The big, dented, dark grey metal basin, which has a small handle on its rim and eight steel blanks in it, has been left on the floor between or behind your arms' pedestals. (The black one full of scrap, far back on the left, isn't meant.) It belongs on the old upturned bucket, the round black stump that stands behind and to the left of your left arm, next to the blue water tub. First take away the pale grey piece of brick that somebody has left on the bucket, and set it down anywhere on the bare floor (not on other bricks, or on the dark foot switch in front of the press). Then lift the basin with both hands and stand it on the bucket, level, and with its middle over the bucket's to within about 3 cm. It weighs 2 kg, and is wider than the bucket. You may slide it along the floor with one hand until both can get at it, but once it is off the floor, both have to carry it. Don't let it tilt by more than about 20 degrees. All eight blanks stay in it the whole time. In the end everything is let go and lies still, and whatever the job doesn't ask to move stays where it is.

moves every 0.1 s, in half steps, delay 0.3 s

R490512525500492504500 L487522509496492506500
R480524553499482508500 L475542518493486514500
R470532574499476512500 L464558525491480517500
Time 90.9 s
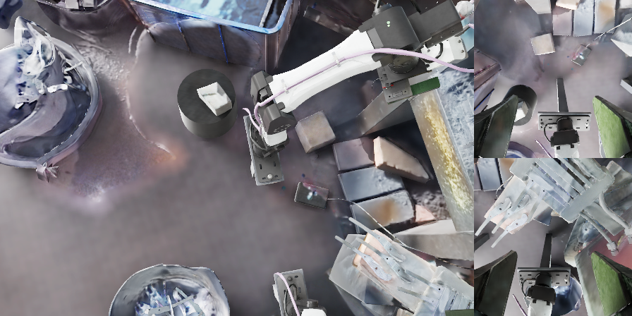C580 R610709193545589508515502401087 L587707328548588508517500401087

R474516556500482506500 L470536522493482510500
R468510548498486502500 L468532520493480508500
R460512549496484502500 L466532522494478506500
R451520561496480506500 L458544525491474509500
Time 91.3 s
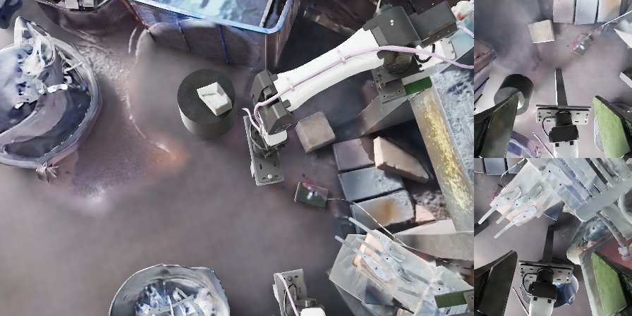C580 R607716204536592514529504404087 L583717331536593507524498403087

R461510545496486502500 L467532518494480506500
R459512537496488502500 L467532518492478505500
R453516539494484504500 L464538519492476505500
R442520548494478506500 L456548523489470509500
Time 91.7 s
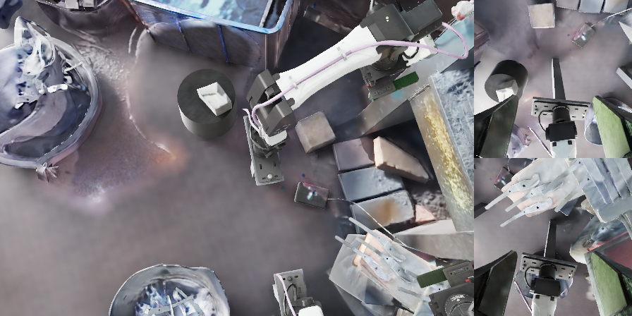C580 R601720214529594517541504409087 L577725335528596506534496406087

R436524549494476506500 L452556523489470509500
R435526541492476505500 L452556523489468509500
R437524535492478503500 L454552521491470507500
R438520529492478501500 L456552521491468507500
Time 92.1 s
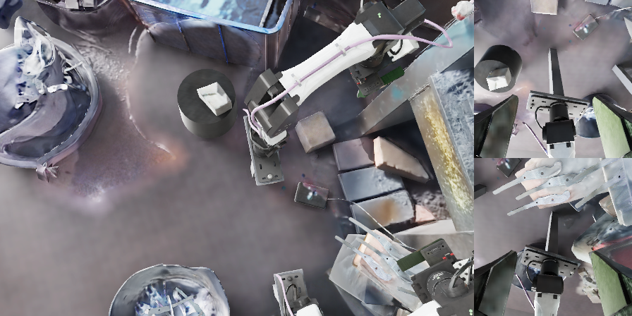C580 R592726223520596517555504416087 L570735340519598504547494412087

R436522525492478501500 L454554523491468507500
R436522521492478501500 L452554523491468507500
R437522517492476501500 L452556523493466508500
R439524513492476501500 L450558520493466508500
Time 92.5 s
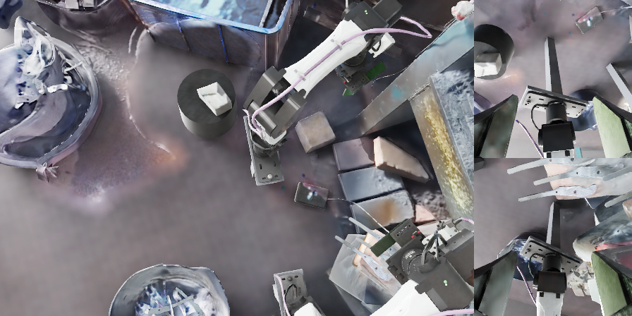C580 R583730230514598516567503425087 L564745343513599501560493420087

R439522510492476499500 L450560520493466508500
R441522506492476499500 L450562520493464508500
R442522504492476499500 L448564520493464508500
R444522502492476499500 L448566520493464510500
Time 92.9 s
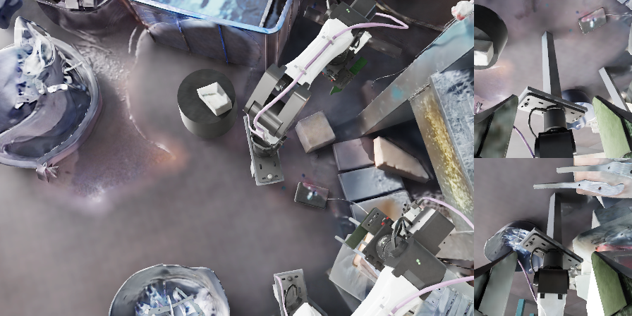C580 R572736234507599513579502438087 L556755347510600499573492432087

R444522498492476499500 L444568520495464510500
R444522496492474497500 L445568518495464508500
R448520492494474498500 L445564516497464508500
R448520492494474498500 L445564518497464508500
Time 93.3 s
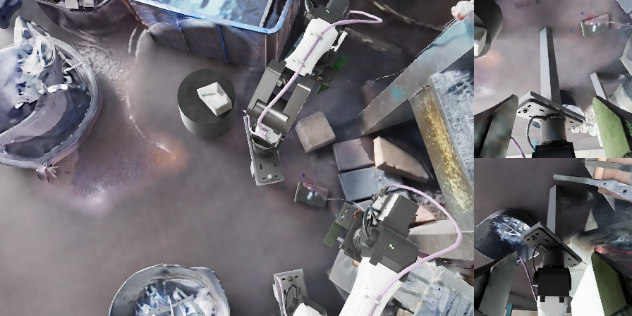C580 R562741237503600509588502453087 L548765350507600497584492446087

R450522492494474498500 L443566516499464508500
R452522492494474498500 L443564514500464506500
R453524490494472498500 L441564514502464506500
R455524491494472498500 L441564516504462506500
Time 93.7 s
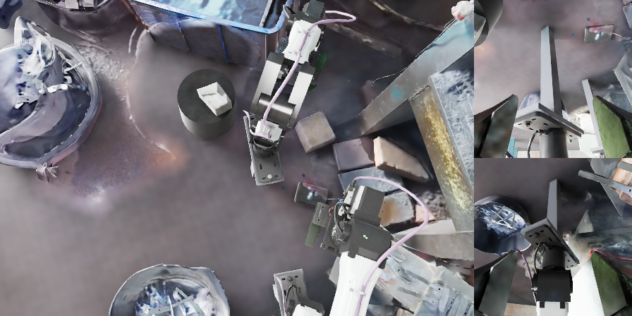C580 R552747238500600505596501472087 L538778353505600497594494465087

R457522491494474498500 L445560514504464506500
R456524495496472498500 L443562512506464506500
R454526497494470498500 L441562512508462507500
R458526495494472498500 L445556510508466507500
